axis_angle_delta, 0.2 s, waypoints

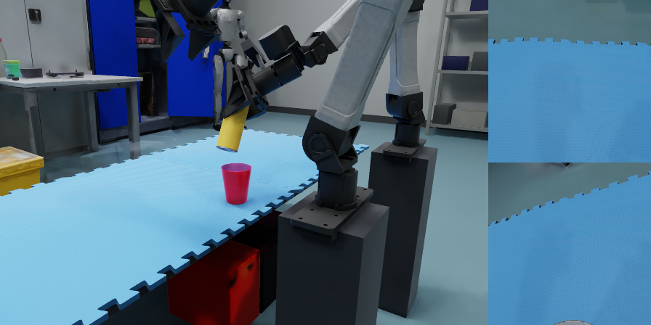R 338 79 197, 81 34 -48, 11 -89 -44, 50. L 340 249 345, 78 -1 -63, 1 -100 3, 74. Camera -213 830 357, 54 -79 -28, -82 -57 0

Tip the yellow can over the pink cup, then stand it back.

right position: 1.7 -3.3 2.7; rotation: -0.80 -0.36 0.48 14.5; gripper: 3.6
left rotation: 0.07 0.98 -0.16 0.1
